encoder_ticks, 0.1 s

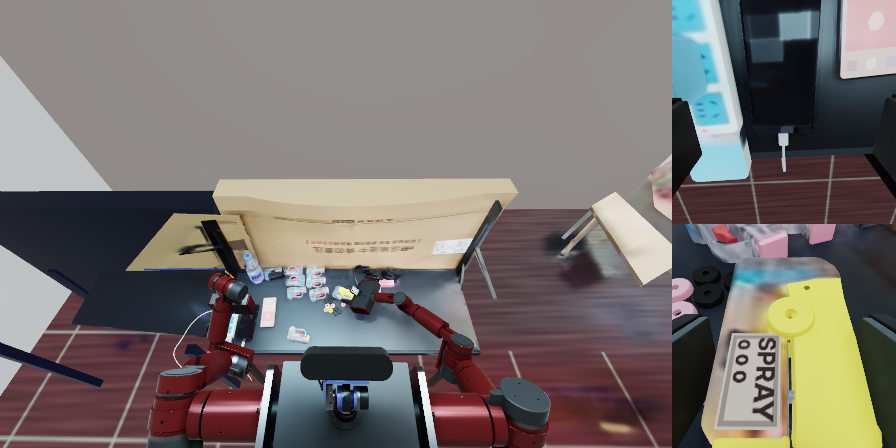R joints 145 -94 9 29 -53 27 -80, 519 -16 29, 34 76 -55, 92 -40 0, 56. L joints -114 -90 106 -116 -11 138 -22, 377 427 124, 0 -1 -100, -2 -100 1, 78. Camera -90 5 1241, 65 2 -76, 2 -100 -2
3695,980,2149,2382,1447,2354,1139,56,752,1022,3260,727,1923,3621,1797,78

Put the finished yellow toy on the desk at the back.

3726,1024,2119,2468,1402,2340,1243,15,752,1022,3260,727,1923,3621,1797,78
